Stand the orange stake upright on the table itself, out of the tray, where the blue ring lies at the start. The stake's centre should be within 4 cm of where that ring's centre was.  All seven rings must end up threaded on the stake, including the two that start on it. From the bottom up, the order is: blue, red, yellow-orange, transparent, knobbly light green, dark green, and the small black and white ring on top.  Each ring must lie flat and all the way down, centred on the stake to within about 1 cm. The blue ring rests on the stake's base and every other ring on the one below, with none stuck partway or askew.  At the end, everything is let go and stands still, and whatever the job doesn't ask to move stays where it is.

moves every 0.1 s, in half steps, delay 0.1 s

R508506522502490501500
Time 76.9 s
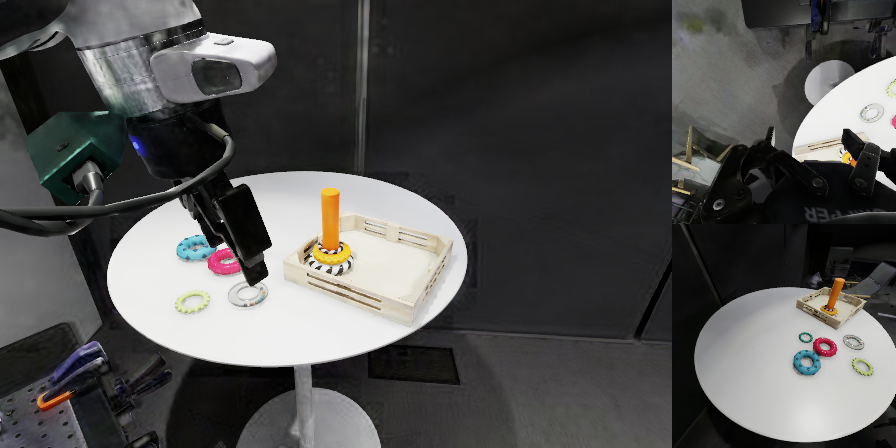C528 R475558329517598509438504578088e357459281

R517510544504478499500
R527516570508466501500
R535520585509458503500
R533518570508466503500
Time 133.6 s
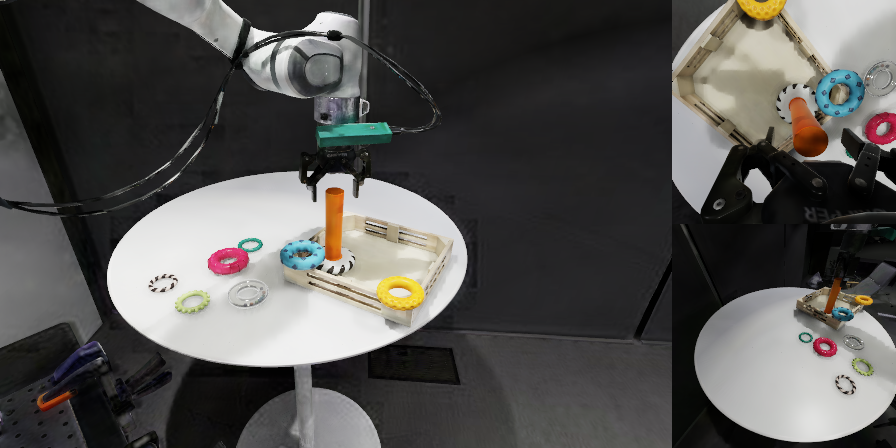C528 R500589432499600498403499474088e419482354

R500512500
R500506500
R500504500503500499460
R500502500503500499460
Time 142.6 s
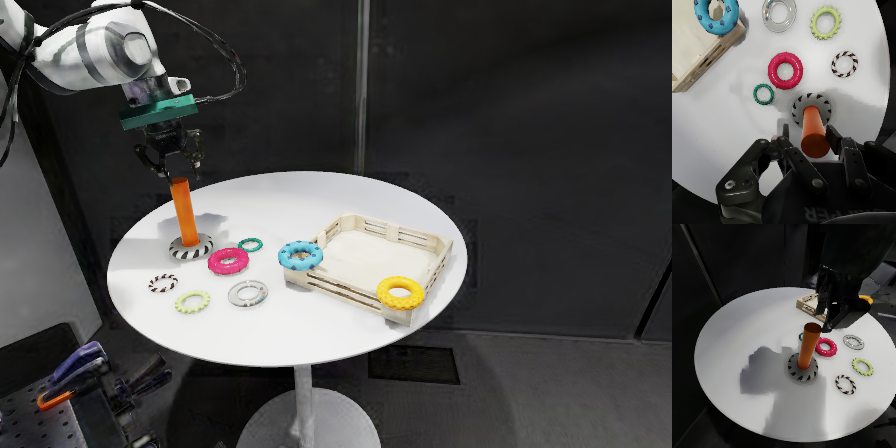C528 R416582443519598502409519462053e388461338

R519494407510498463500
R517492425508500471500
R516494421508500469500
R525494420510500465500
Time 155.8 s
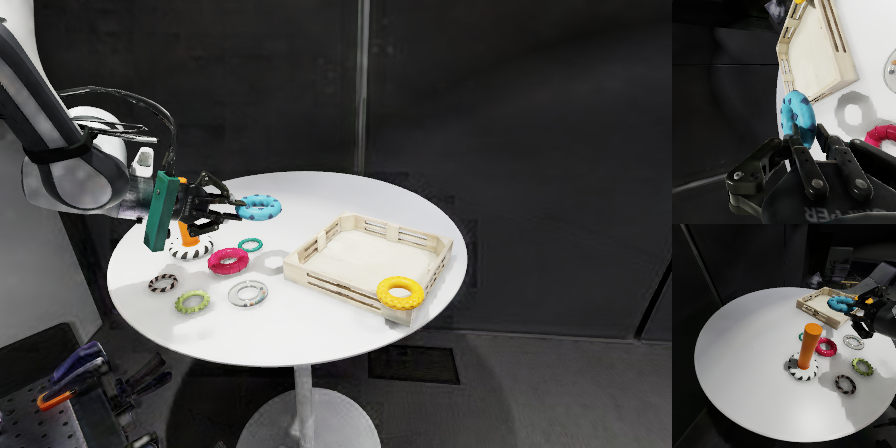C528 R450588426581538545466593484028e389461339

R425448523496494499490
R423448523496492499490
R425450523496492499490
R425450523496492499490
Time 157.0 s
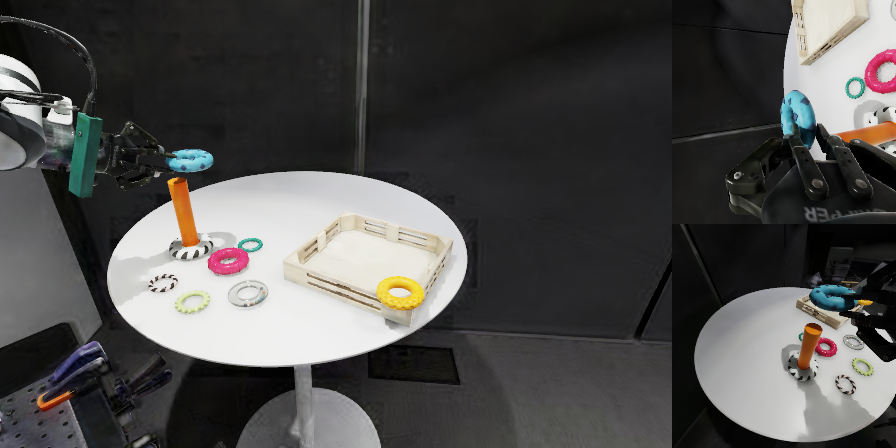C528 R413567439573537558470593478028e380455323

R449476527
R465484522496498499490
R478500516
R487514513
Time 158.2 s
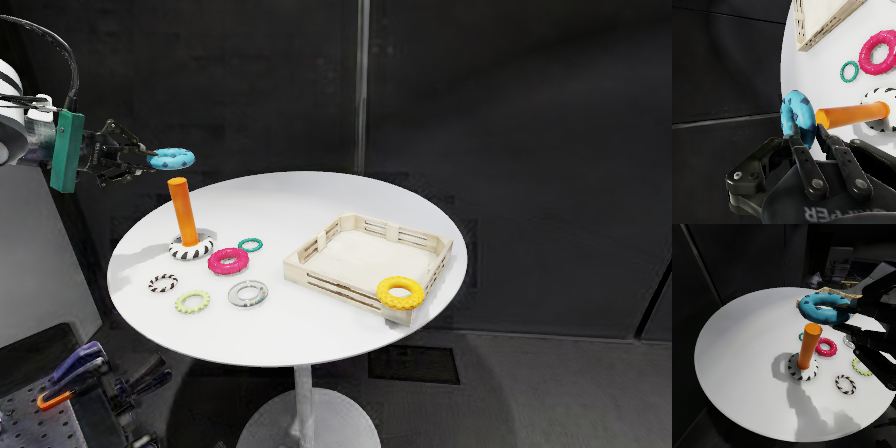C528 R404568441570539561471592475028e379455325

R501508517503506499490
R501504515503506497490
R501504515501506496490
R499506515
R499506515
R500506513
R502506513
R502506513
R502506513
R502506513
R502506513
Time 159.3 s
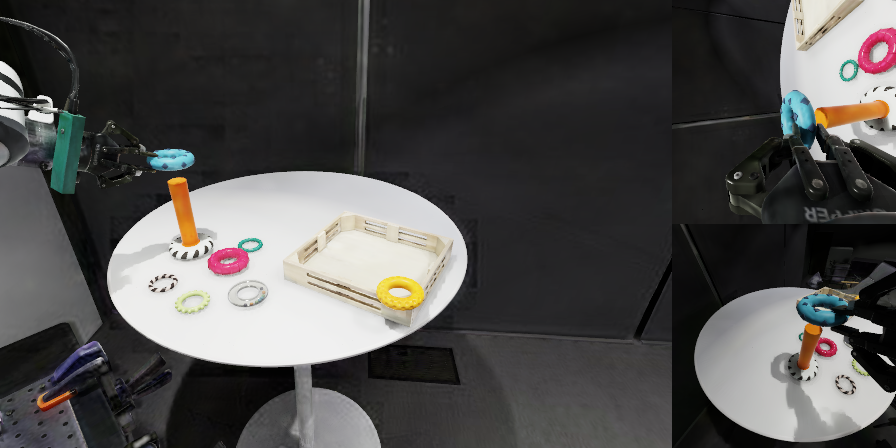C528 R403569442570538561471592475028e379456326

R501508511
R500508506
R499504504
hold
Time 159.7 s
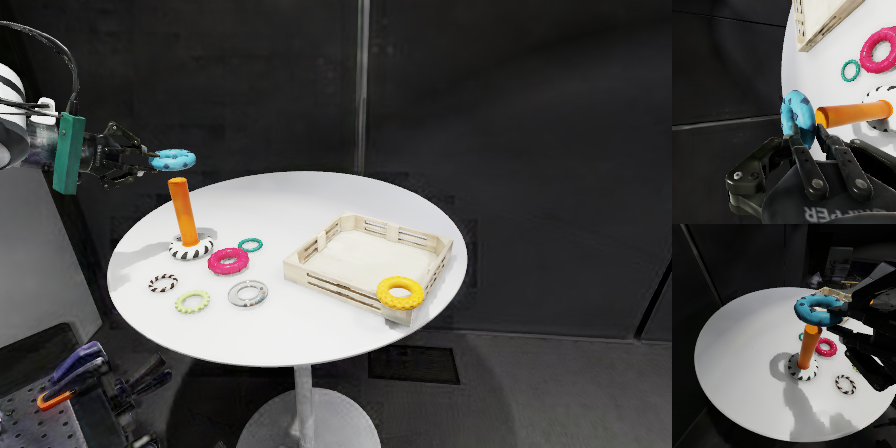C528 R403570443571537559472593476028e378457328

hold
R501496496
R501496496
R501496496
R501496496
R501496496
R501496496
R501496496
R501510496
R503522499
R503536499
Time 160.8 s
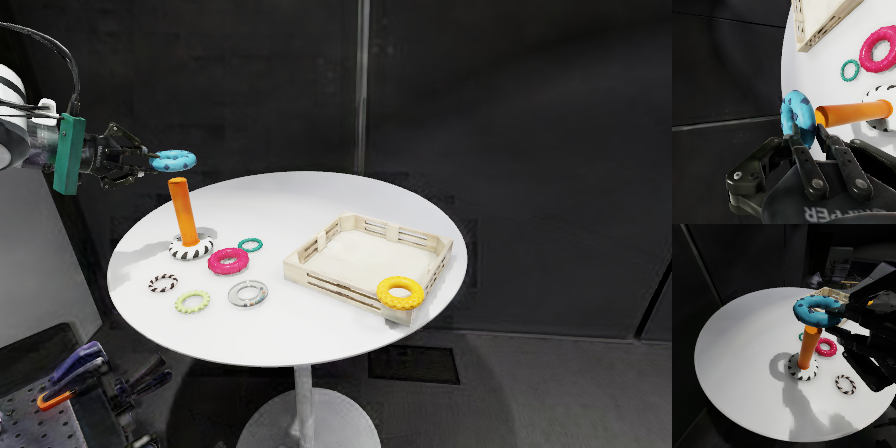C528 R403570444572537559471593476028e378457330

R502546501
R501548504
R499546508
R498544512
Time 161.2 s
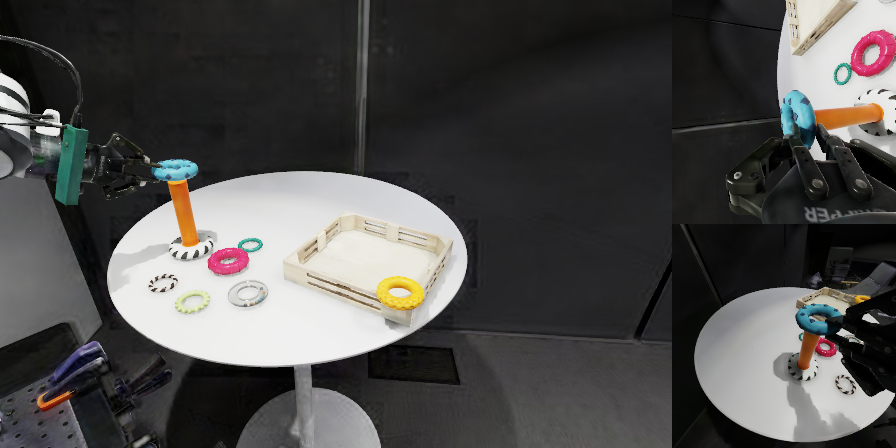C528 R404576442573538557471592475028e378458333

R497542514504496501490
R497542514504494501490
R497542514504494499490
R498544512
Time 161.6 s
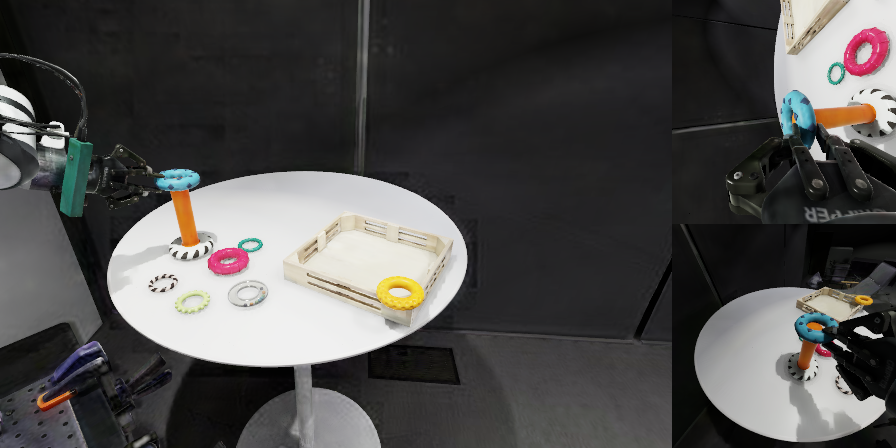C528 R404582443572538557471592475028e377461338

R498546512
R496560511
R496574511
R498586512
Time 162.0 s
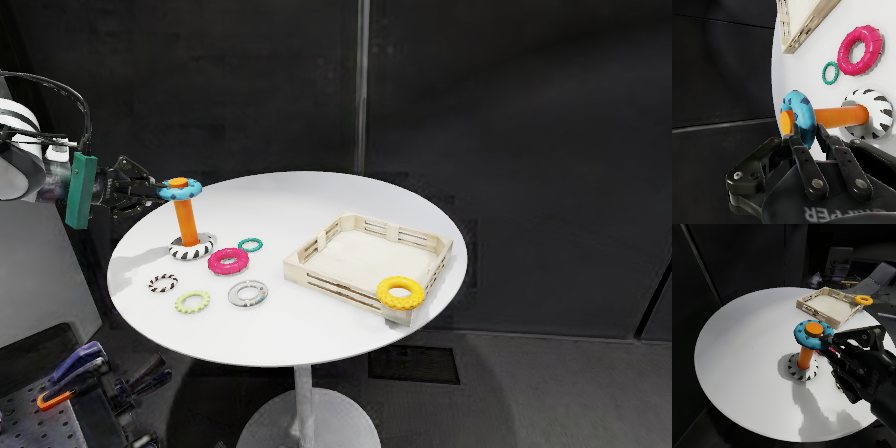C528 R404587443572538558471593475028e377463342

R498596512
R497596514
R497590514
R497574514
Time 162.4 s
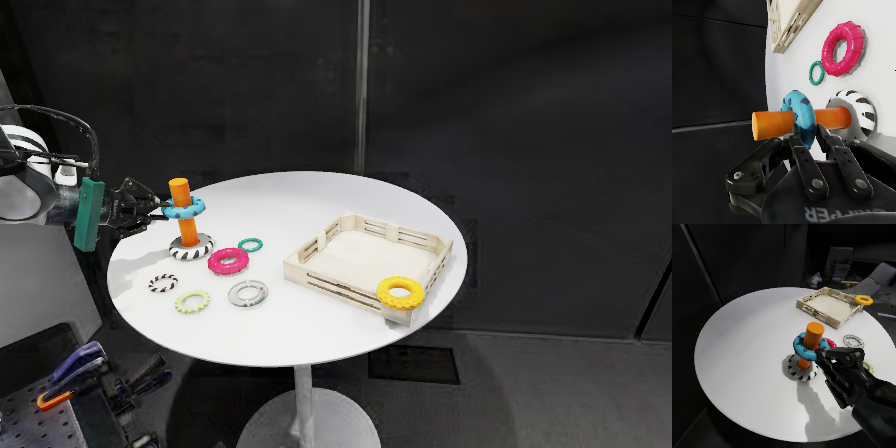C528 R404600442572538558471593476028e376470352

R497562514
R496552513
R496544511
R497538509
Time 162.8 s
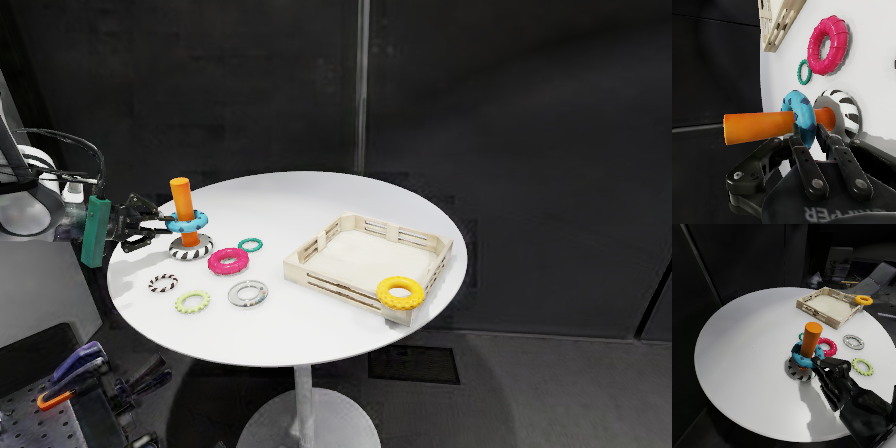C528 R404608443572538558472593476028e376475358

R497530509
R497528509
R497526509
R497528508
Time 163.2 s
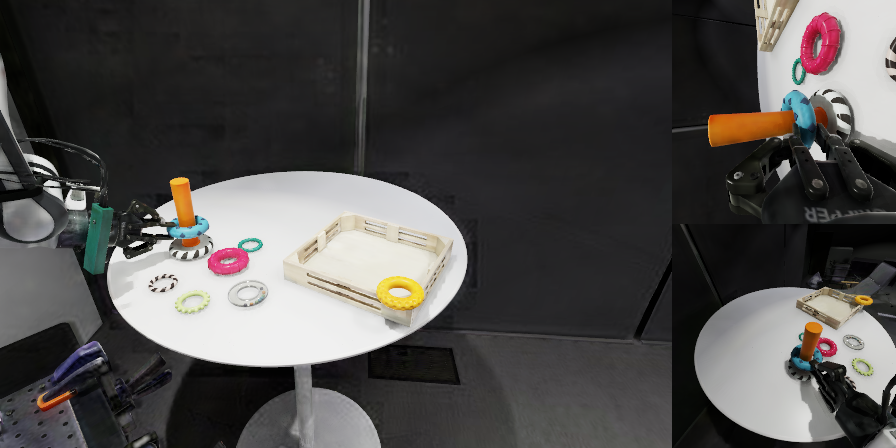C528 R404612443573537558471593476028e375478361

R497526508
R498522506
R497516508
R497512508
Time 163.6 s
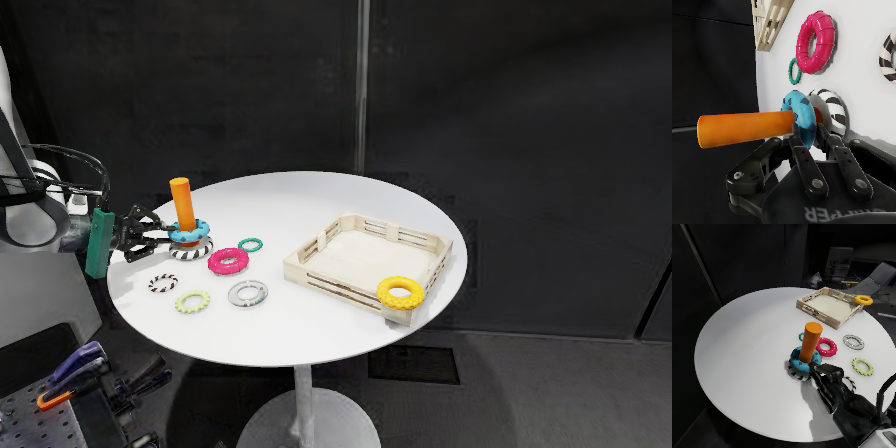C528 R404614443573537558472593476028e375480362

R497508508
R498508506
R498508506
R498508506
R499508504
R499508504
R499508504
R499508504
R499508504
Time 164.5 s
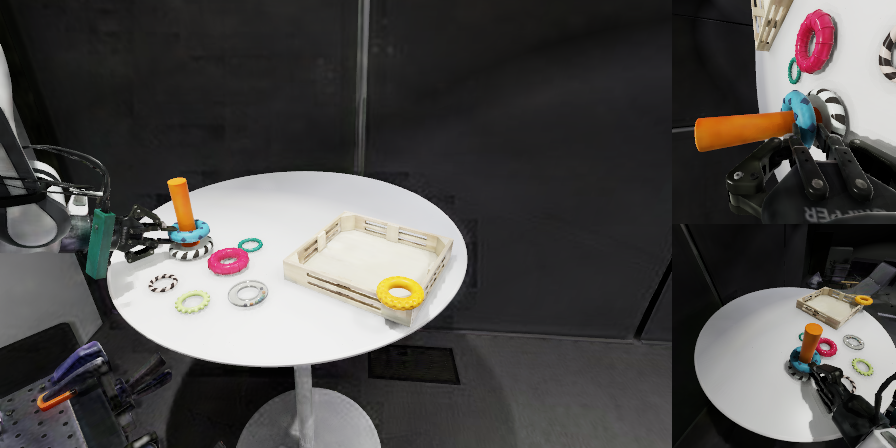C528 R404615443573537558471593476028e375480363

R501506503
R502504501
R504502501
R504500501
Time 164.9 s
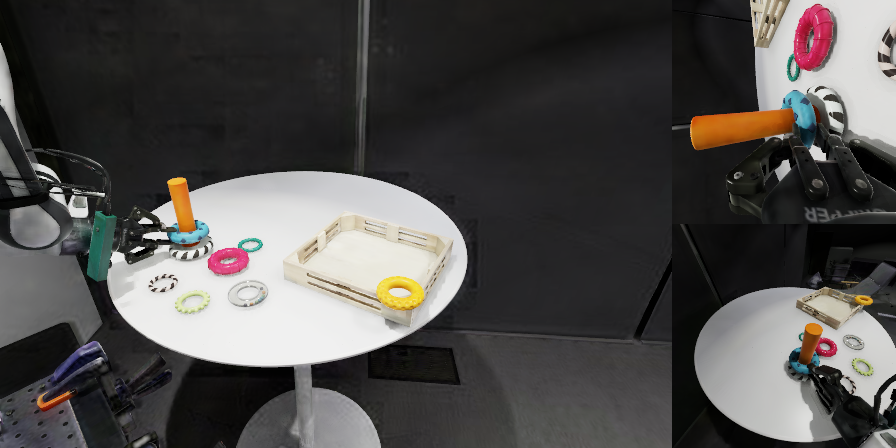C528 R403616444571537560472593476028e375481363

R504500501
R504500501
R504500501
R504500501
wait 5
R500500500499500502514
R500500500499500502509
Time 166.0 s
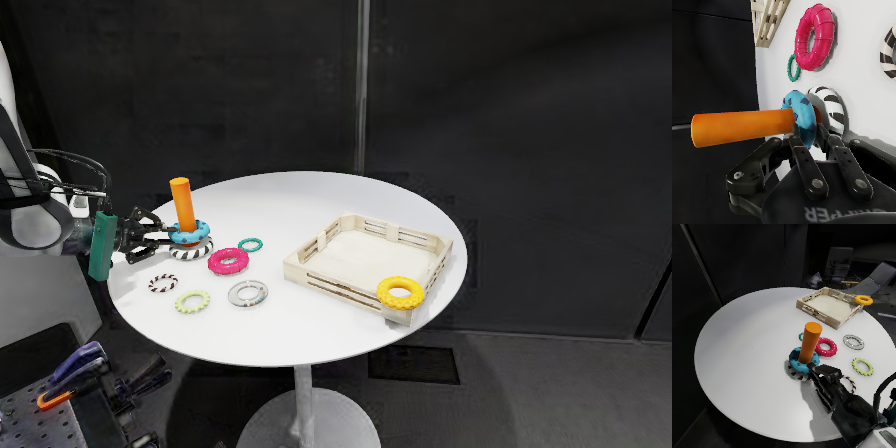C528 R404616444571537560472593476028e375481363

R500500500499500502509
hold
R492500491
R482500484
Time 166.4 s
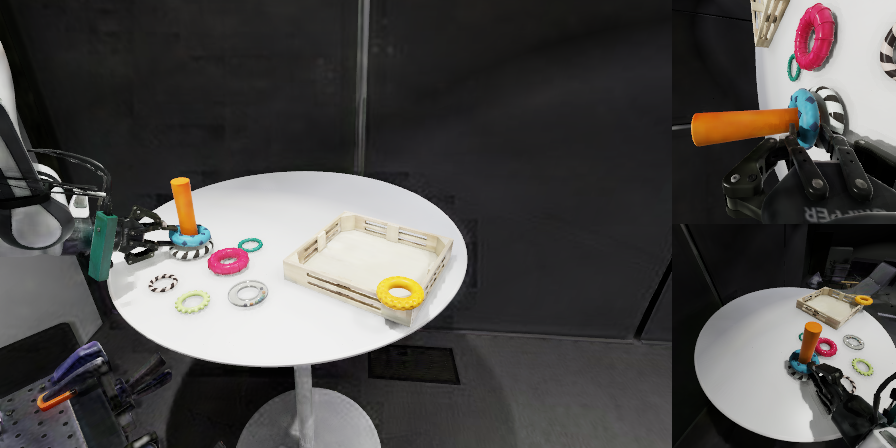C528 R404616444571537560472593476036e375481363

R471498473
R461496464
R461488453495504503521
R465476446494506504521
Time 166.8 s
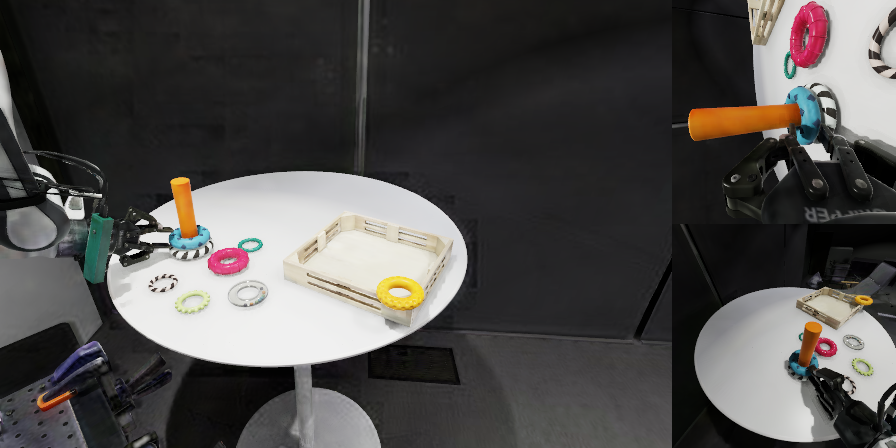C528 R400617443570538560471592475038e375480363

R487466443485512514518
R506460443475516523509
R524456442466520533500
R534452444463520536500
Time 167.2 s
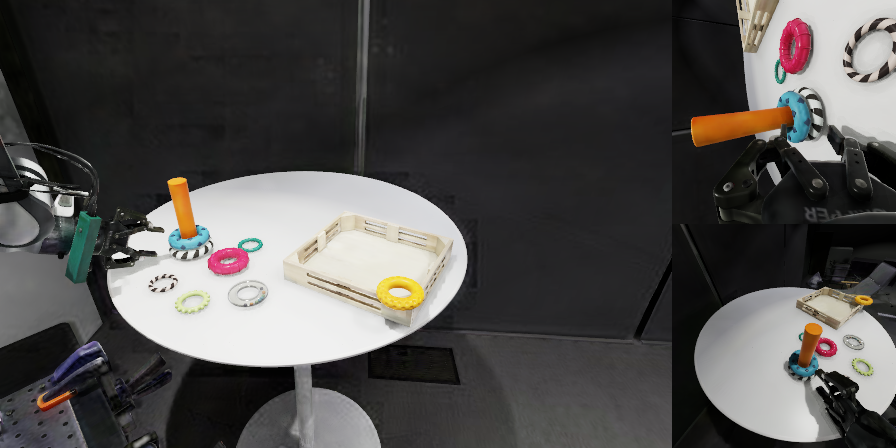C528 R398616438570545556465589473058e374477360

R537452445462520538500
R534456444464518539500
R530462447463518540500
R527468452463516540500
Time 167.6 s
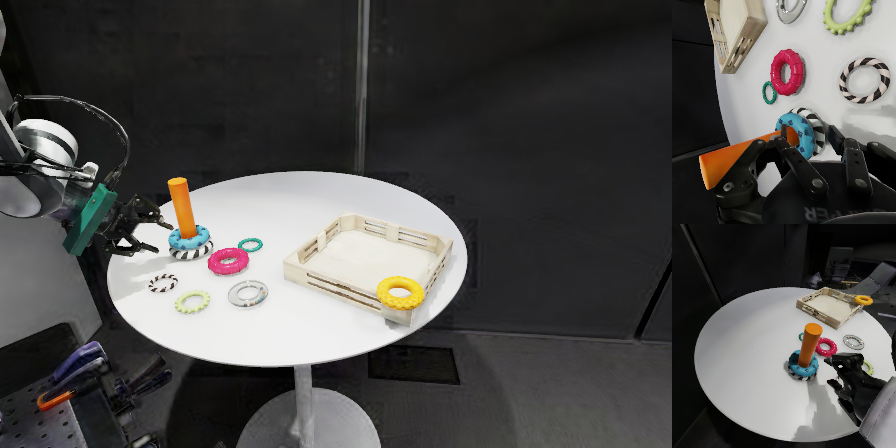C528 R405611432564568535443573462058e383468350

R529472459467516542500
R532474467470516540500
R542478476479518544500
R549480487487520546500
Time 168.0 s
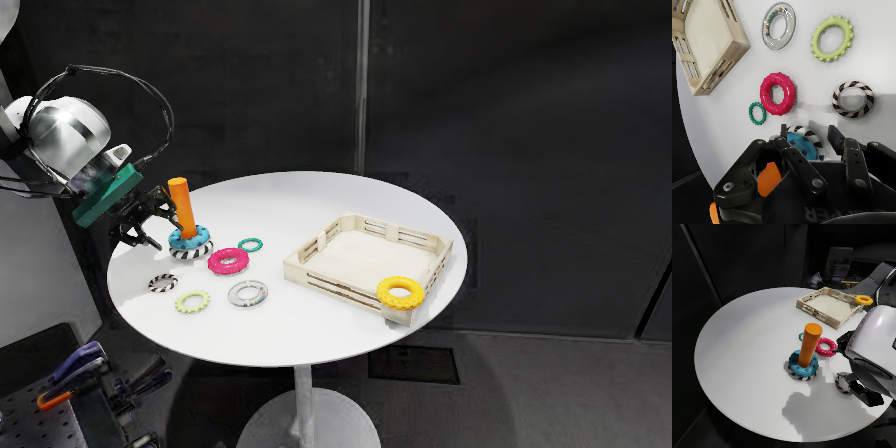C528 R411608427551584516426553459058e389464343

R555486499494522549500
R558492511496524549500
R552504520498520544500
R544516525498516537500
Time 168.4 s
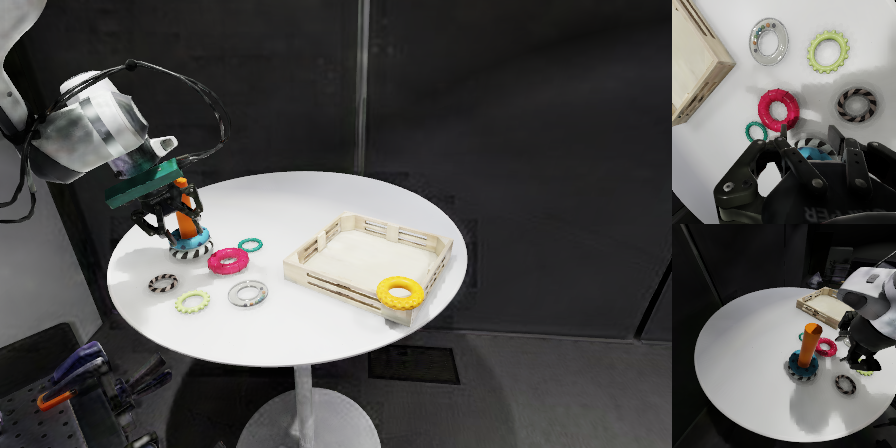C528 R422607426531595506410531469058e395463341

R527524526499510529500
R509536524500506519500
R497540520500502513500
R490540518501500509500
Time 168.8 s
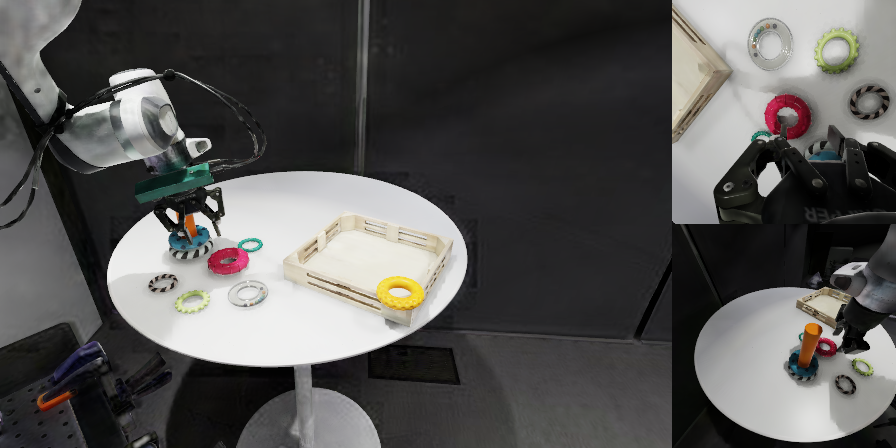C528 R429609427520598503405520475058e401465342

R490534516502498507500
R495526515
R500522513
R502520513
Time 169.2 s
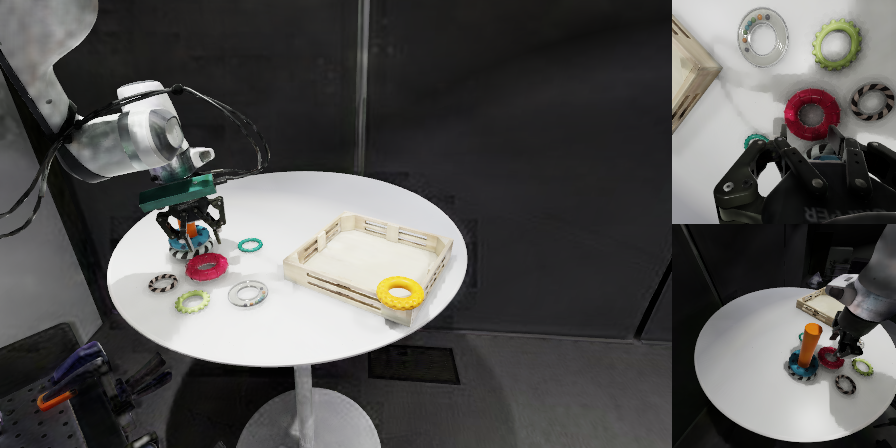C528 R428614428518598503405518475058e403468345

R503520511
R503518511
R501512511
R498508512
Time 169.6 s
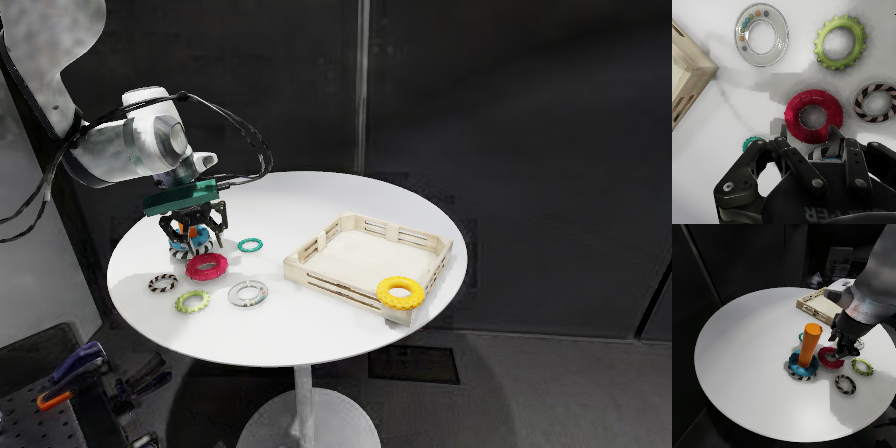C528 R429617428517599503405517475058e404469347

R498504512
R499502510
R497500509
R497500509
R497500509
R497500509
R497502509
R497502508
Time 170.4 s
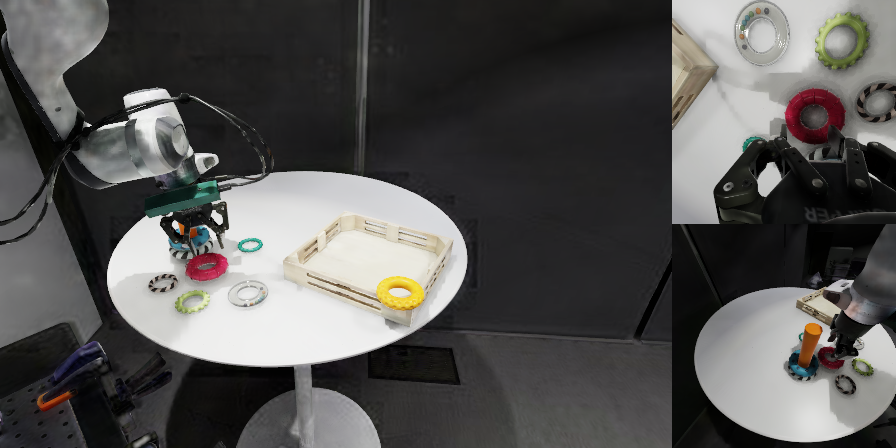C528 R429617429517599503405517475058e405470348

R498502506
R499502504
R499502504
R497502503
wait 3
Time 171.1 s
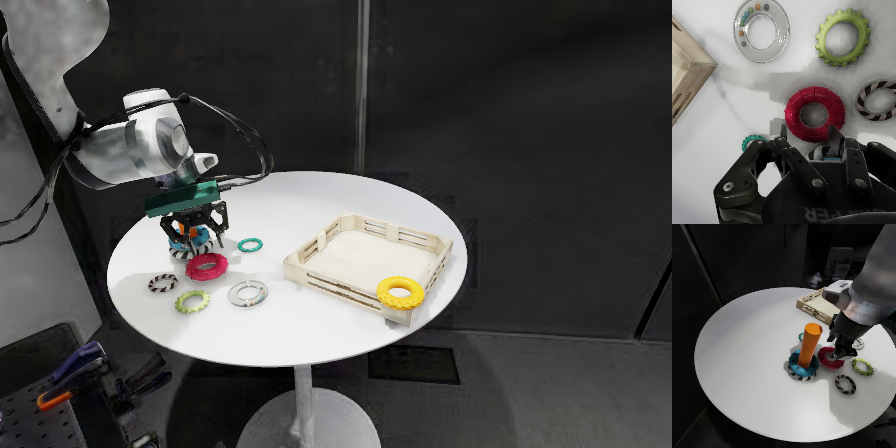C528 R428617429516599504405517475058e404470348

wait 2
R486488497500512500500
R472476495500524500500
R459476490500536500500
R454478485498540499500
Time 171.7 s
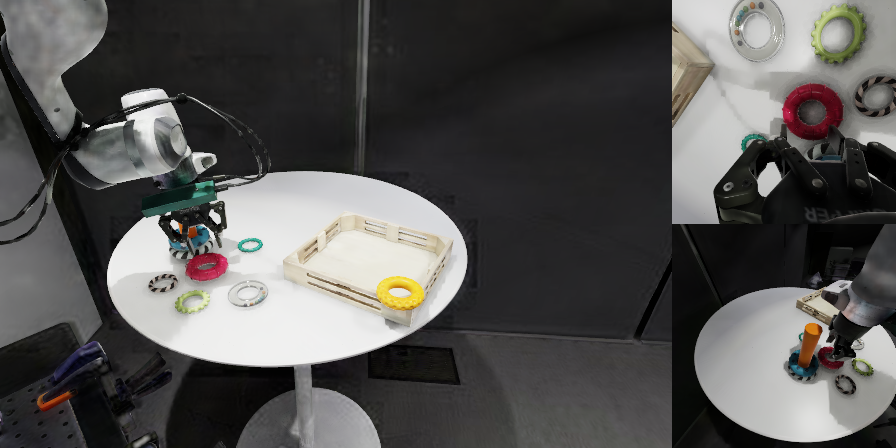C528 R427617430517599504404517477058e404470348

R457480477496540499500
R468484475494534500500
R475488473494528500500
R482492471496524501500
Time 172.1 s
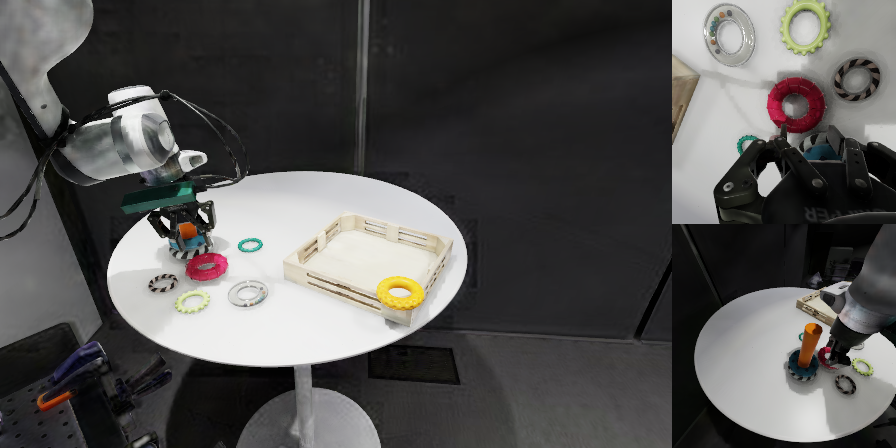C528 R421617431517599503402517494058e400469349

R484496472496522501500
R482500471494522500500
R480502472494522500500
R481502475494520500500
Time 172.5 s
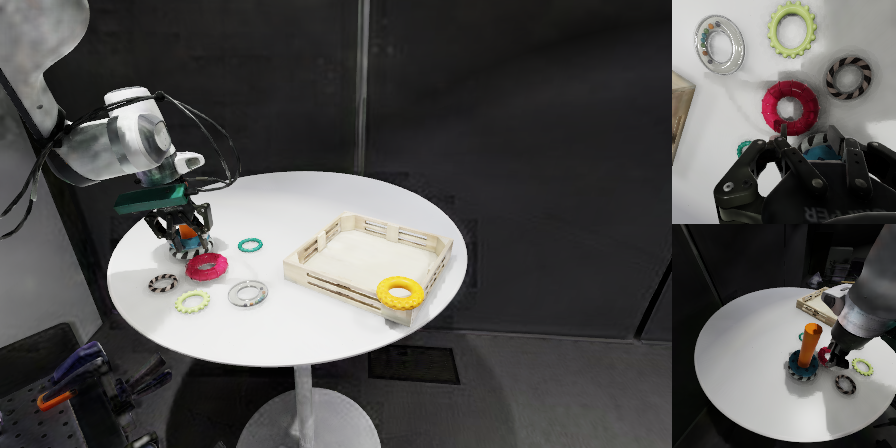C528 R419617430517598502402517502058e399469349

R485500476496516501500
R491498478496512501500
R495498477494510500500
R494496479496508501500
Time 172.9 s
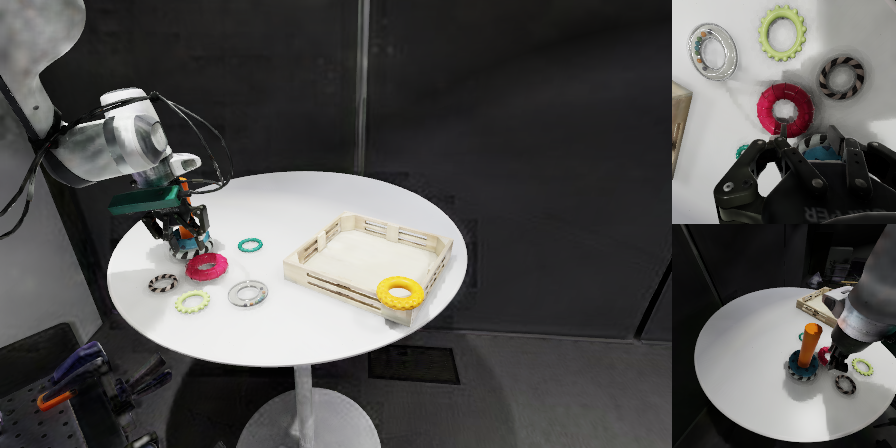C528 R418618430517598501402517506058e398469350

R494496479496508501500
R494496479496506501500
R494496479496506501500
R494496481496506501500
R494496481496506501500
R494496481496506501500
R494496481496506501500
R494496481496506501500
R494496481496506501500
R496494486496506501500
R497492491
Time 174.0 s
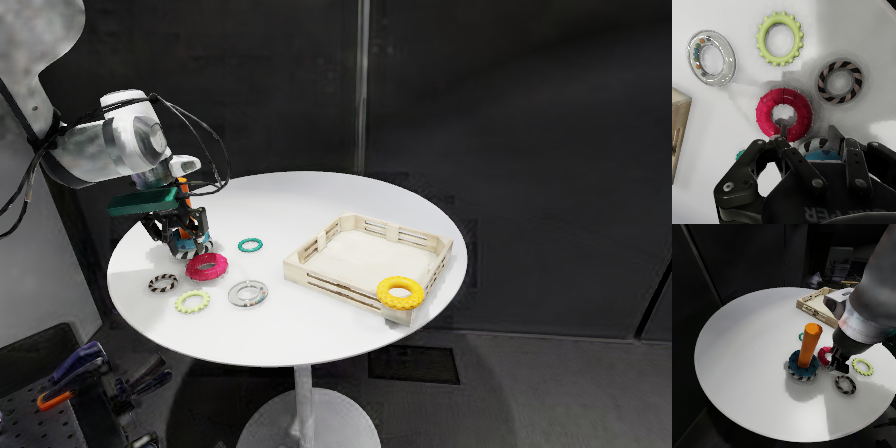C528 R417618428517599499402517508058e398469350

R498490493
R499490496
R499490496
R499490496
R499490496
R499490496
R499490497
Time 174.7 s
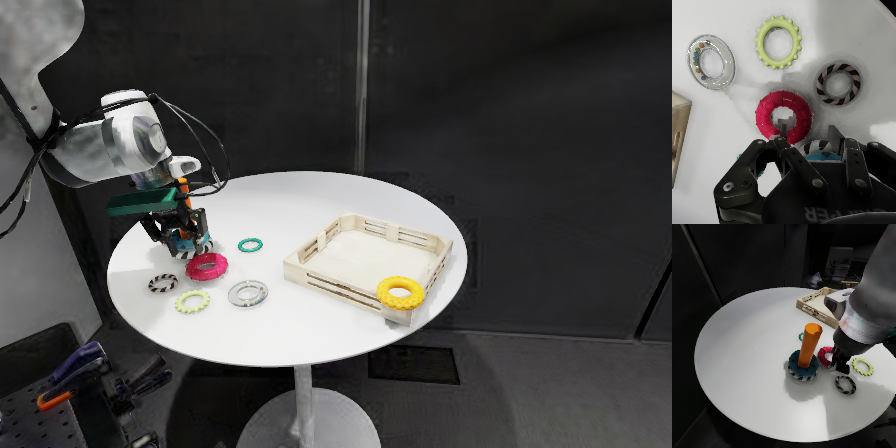C528 R417618427517599498402517509058e398469350

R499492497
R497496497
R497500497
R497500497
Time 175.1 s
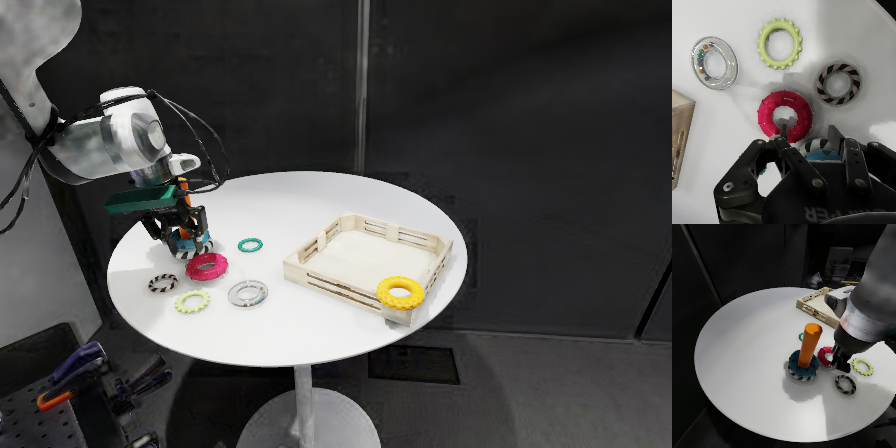C528 R417617427517598498402518509058e398469349

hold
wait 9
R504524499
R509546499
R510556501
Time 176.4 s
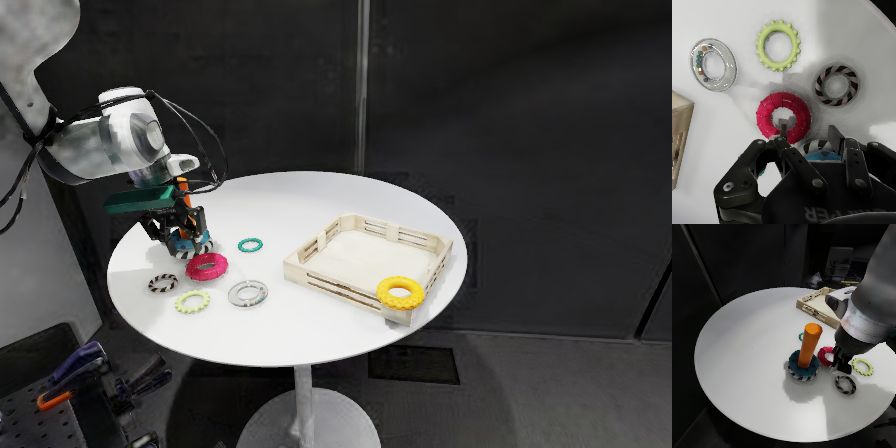C528 R417618426517598497402517509058e398469349

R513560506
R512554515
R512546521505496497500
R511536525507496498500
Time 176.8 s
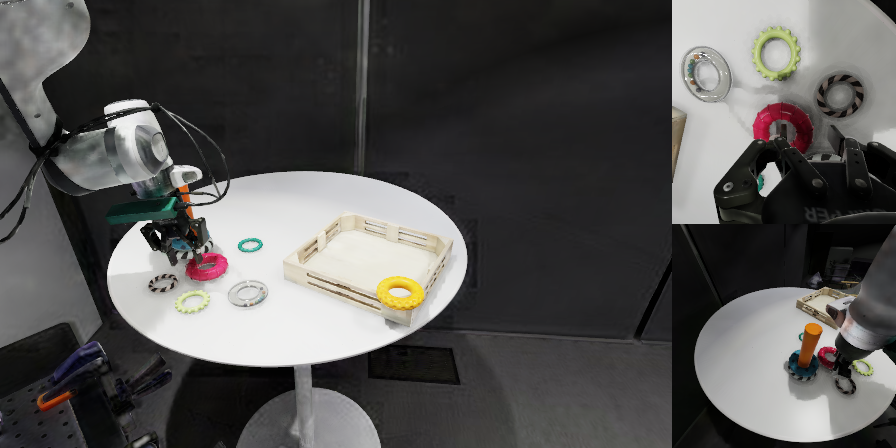C528 R417623424516599495402517510058e399471351

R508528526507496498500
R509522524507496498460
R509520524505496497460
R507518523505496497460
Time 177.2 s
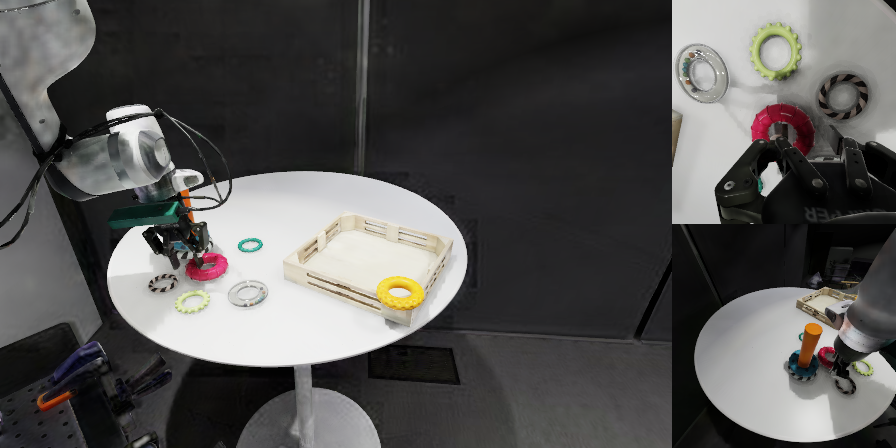C528 R418625424516599495402517510055e400472353

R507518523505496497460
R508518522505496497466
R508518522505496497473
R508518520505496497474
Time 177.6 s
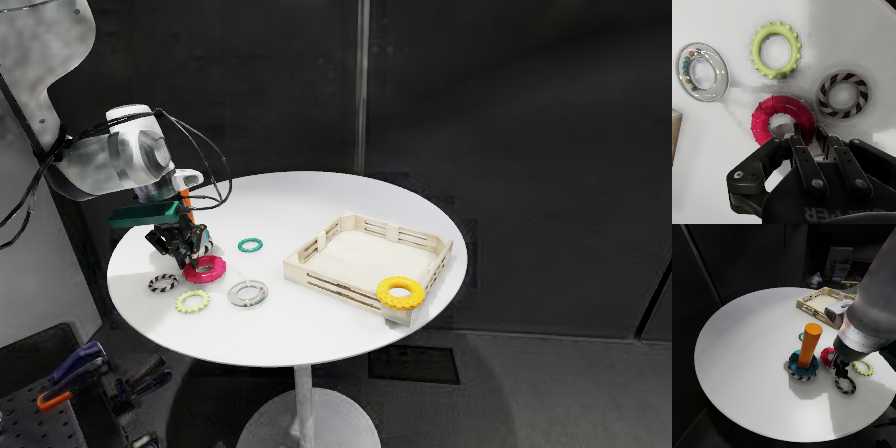C528 R418625424516599496402517510027e399472353

R508518520505496497474
R508518520
R508518520
R508518522
R506518519
R504494514
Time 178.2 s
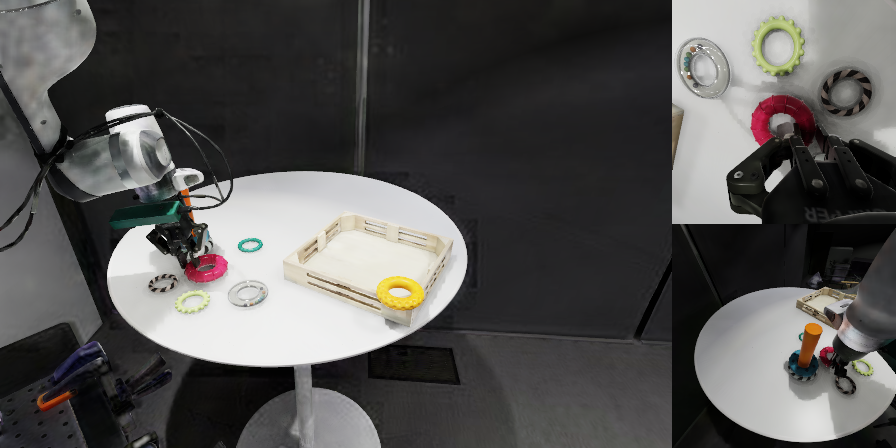C528 R418625425517598497402518509027e399472353

R501468509
R518446504502496501490
R532426498501494503490
R558424486499486502490
